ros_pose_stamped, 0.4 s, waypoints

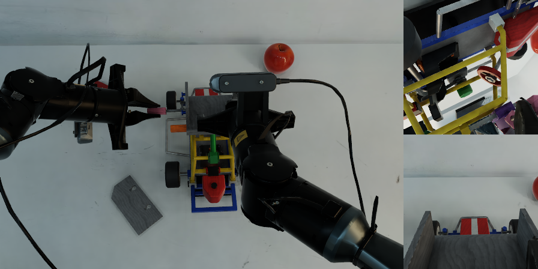R 440 -42 245, 90 4 -44, 4 -100 -1, 5. L 460 112 189, 35 -70 -63, 89 5 45, 11. Camera 97 23 684, 53 0 -85, -1 -100 0
right_pose: {position: {x: 0.4400, y: -0.0421, z: 0.2452}, orientation: {x: -0.849, y: -0.016, z: -0.528, w: 0.013}}
right_gripper: {position: 0.0049}
left_pose: {position: {x: 0.4599, y: 0.1125, z: 0.1887}, orientation: {x: 0.682, y: 0.589, z: -0.106, w: 0.420}}
left_gripper: {position: 0.0114}

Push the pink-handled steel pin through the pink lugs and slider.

right_pose: {position: {x: 0.4401, y: -0.0422, z: 0.2454}, orientation: {x: -0.849, y: -0.016, z: -0.528, w: 0.013}}
right_gripper: {position: 0.0000}
left_pose: {position: {x: 0.4614, y: 0.0987, z: 0.1897}, orientation: {x: 0.686, y: 0.585, z: -0.105, w: 0.420}}
left_gripper: {position: 0.0000}
